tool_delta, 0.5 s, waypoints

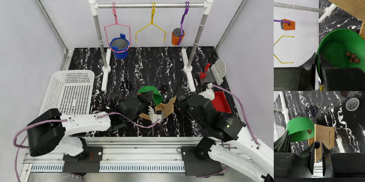R 183 645 312, -16 56 81, 76 60 -26, 14. L 63 654 374, 78 22 58, 0 93 -36, 4. Camera 850, -2 86 51, 100 2 0

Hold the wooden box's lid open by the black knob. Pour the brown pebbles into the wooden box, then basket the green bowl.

R502500500499500499486 L516484484517498517496
